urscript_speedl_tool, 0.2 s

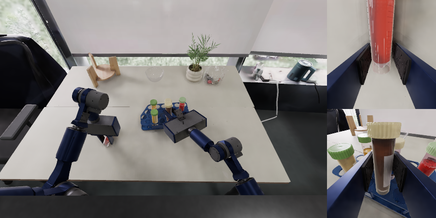R 23 557 466, -47 31 83, 87 0 49, 27. L -265 649 365, 0 100 3, 100 0 -9, 33. Base. Head 0 50. Camera 663, 0 76 65, 100 1 0

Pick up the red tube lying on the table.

speedl(in_tool([-0.028, 0.001, -0.003, 0.00, 0.01, -0.01]), a=5) # right
rq_move(191) # right
speedl(in_tool([0.000, 0.000, 0.000, 0.00, 0.01, -0.02]), a=5) # left
rq_move(194) # left
set_base([0.000, 0.000, 0.00])
set_head([0.00, 0.00])
